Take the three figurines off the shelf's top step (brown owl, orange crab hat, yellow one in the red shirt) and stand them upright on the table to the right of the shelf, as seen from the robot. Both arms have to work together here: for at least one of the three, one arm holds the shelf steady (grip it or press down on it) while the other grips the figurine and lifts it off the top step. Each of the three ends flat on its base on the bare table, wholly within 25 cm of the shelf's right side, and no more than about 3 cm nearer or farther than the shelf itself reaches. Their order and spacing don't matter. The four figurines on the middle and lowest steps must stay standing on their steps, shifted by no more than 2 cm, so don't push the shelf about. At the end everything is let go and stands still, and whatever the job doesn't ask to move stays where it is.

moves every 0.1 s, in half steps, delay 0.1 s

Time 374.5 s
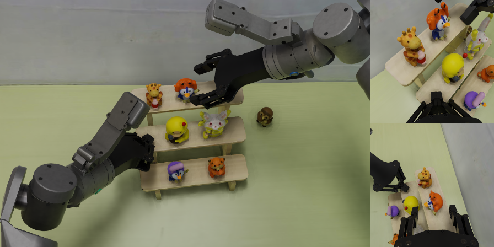C563 R504683357424564510512500599055e592636281 L485705344548561563579500439000e439668224

R482514500 L498506498
R484514503 L498506498
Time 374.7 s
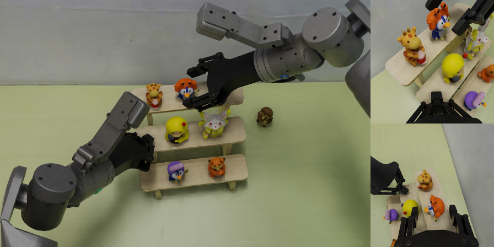C563 R502685357424564510513500599055e589636281 L485705344548561563579500439000e439668224

R488510501502500500460 L496508498
R496504502502500500460 L496508498
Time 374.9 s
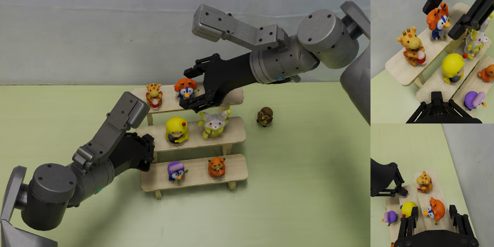C563 R501686358424564510513500599049e589636281 L485705344548561563579500439000e439668224

R498502500500498500460 L498508498
R500502500500500500466 L498508496
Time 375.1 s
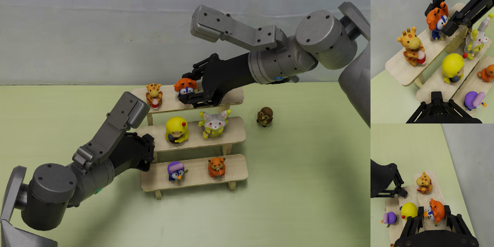C563 R500686358424564510512500599035e588636281 L485705344548561563579500439000e439668224

R498502500500500498466 L496506498
R500502498500500498466 L496506498
